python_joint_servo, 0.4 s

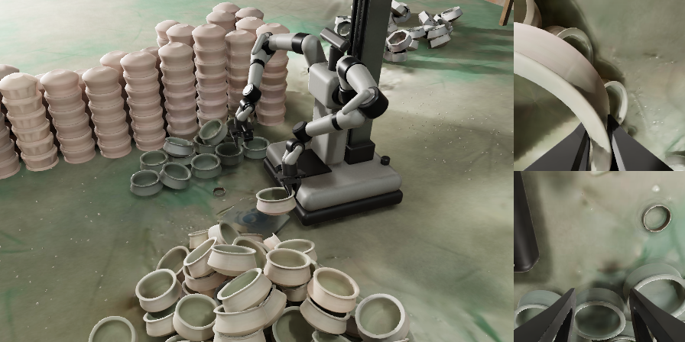R joints -65 61 -85 -125 6 53 -46, 327 -176 237, 1 0 -100, 100 -1 1, 44. L joints -75 74 -100 -130 -15 54 -59, 287 293 266, 1 31 -95, -100 3 0, 13. Camera 898 1551 1334, -29 -77 -56, -94 35 0
right.servo_j([-1.126, 1.069, -1.489, -2.190, 0.108, 0.931, -0.810])
right.gripper.move(0.044)
left.servo_j([-1.315, 1.299, -1.740, -2.271, -0.263, 0.935, -1.028])
left.gripper.move(0.013)

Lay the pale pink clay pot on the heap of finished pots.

right.gripper.move(0.045)
left.servo_j([-1.338, 1.511, -1.723, -2.053, -0.312, 0.548, -0.993])
left.gripper.move(0.000)
